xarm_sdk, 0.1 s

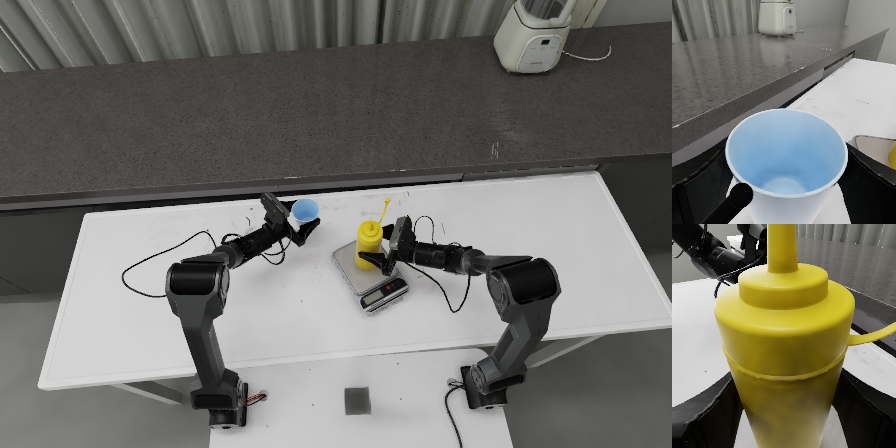R 330 -54 136, 39 89 -26, 92 -40 0, 62. L 437 98 128, 58 -78 -21, -80 -59 -1, 72. Camera -131 46 1018, 51 -2 -86, -6 -100 -1
right.set_servo_cartesian([330.2, -53.6, 135.5, 179.7, -75.1, 66.7])
right.set_gripper_position(526)
left.set_servo_cartesian([437.5, 98.4, 128.3, -176.3, -77.9, -57.2])
left.set_gripper_position(615)

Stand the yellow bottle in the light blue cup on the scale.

right.set_servo_cartesian([329.1, -53.6, 139.5, 179.7, -75.1, 66.7])
right.set_gripper_position(458)
left.set_servo_cartesian([437.4, 98.3, 128.4, -176.0, -77.9, -57.5])
left.set_gripper_position(525)
